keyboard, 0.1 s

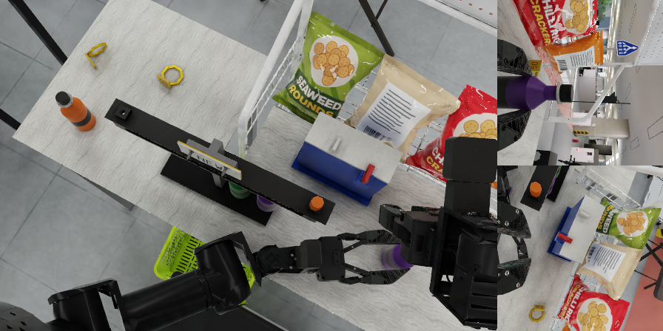R 230 677 117, 4 91 40, 100 -1 -8, 30. L 293 885 64, 100 1 4, 4 -2 -100, 46. Camera 975, 0 96 26, 100 0 0

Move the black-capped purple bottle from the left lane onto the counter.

R> x1 L> x10
